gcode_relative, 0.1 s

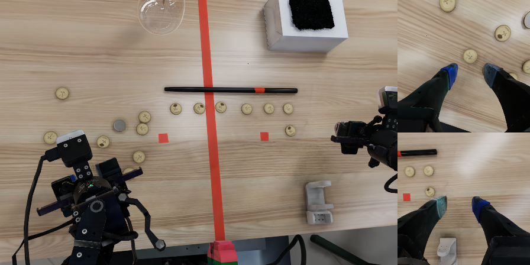R 289 -256 89, 50 -2 -87, -6 -100 -1, 34. L 221 245 32, 39 16 -91, 35 -94 -1, 38. Camera 151 201 701, 20 -24 -95, -6 -97 23

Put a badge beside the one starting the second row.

T1 G91 G1 X0.0 Y-0.8 Z0.1 A0.0 B0.0 C0.0 S33.1
T2 G91 G1 X-0.7 Y-0.6 Z-0.4 A-0.1 B0.1 C0.0 S37.6
